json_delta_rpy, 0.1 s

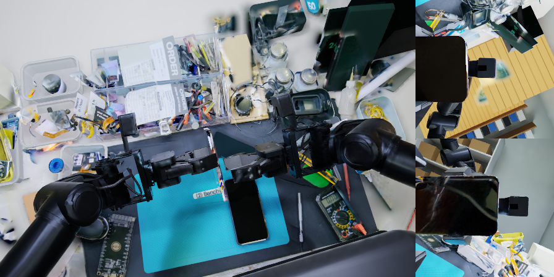R 293 -17 164, 0 100 -1, 41 -1 -91, 94. L 326 2 182, 0 -100 0, -41 0 91, 75. Camera 176 54 890, 26 -7 -96, -26 -96 0

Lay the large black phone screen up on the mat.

{"right": {"position": {"x": 0.0, "y": 6.1, "z": -0.4}, "grip": 0.84}, "left": {"grip": 0.50}}
